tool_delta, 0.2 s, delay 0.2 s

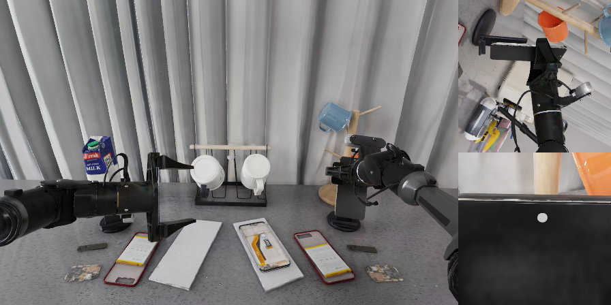R 328 336 625, 15 55 82, 98 3 -20, 73. L -87 284 458, 84 24 48, -4 -87 50, 99. Camera 476, 0 39 92, 100 0 0

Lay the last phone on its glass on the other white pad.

R523498453501502500487 L500500500500500500501
